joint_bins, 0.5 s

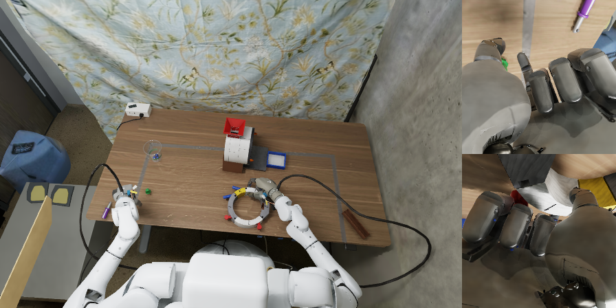R joints -59 -41 -27 -112 -29 -14 15, 506 -66 35, 2 51 -86, -100 2 -1, 21, tips -34 -156 233, -32 -188 233, -9 -152 134, 12 -153 130, 32 -157 124. L joints 93 50 -17 -134 53 48 -45, 387 466 92, -10 2 -99, 69 72 -5, 23, tips -53 152 226, -52 184 227, -23 155 127, -2 156 126, 18 164 119. Camera -106 5 1329, 54 2 -84, 6 -100 1

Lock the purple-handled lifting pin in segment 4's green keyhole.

137 122 129 142 137 153 132 0 128 128 128 128 128 128 128 128 128 128 128 128 128 128 128 128 118 120 145 127 153 135 70 128 128 128 128 128 128 128 128 128 128 128 128 128 128 128
